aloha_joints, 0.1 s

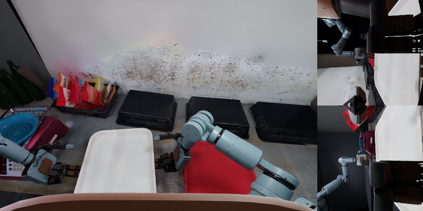R joints 144 -114 40 42 43 -84 -43, 401 15 187, 9 98 20, 49 -21 84, 126, tips -76 -51 121, -118 -193 102, -94 -207 96, -14 -81 61, 5 -92 52. L joints -101 -33 -78 90 -75 -90 78, 360 368 188, 22 -95 22, -38 -29 -88, 127, tips -79 58 117, -113 201 95, -88 214 91, -12 82 60, 8 91 51. Torso joints 296. Base. Camera 59 -1 806, 71 0 -70, 1 -100 0
[-1.765, -0.572, -1.365, 1.565, -1.312, -1.572, 1.355, 0.86, -0.079, 0.058, 0.117, -0.113, 0.201, 0.095, -0.088, 0.214, 0.091, -0.012, 0.082, 0.060, 0.008, 0.091, 0.051, 2.506, -1.988, 0.690, 0.736, 0.750, -1.470, -0.756, 0.87, -0.076, -0.051, 0.121, -0.118, -0.193, 0.102, -0.094, -0.207, 0.096, -0.014, -0.081, 0.061, 0.005, -0.092, 0.052, 0.296, 0.000, 0.000, 0.000]

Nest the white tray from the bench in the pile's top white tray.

[-1.754, -0.567, -1.369, 1.569, -1.316, -1.564, 1.357, 0.84, -0.079, 0.058, 0.117, -0.113, 0.201, 0.095, -0.087, 0.213, 0.092, -0.012, 0.082, 0.060, 0.008, 0.091, 0.051, 2.498, -1.990, 0.686, 0.741, 0.745, -1.466, -0.755, 0.85, -0.077, -0.051, 0.121, -0.118, -0.193, 0.102, -0.094, -0.207, 0.096, -0.014, -0.081, 0.062, 0.005, -0.092, 0.053, 0.296, 0.000, 0.000, 0.000]
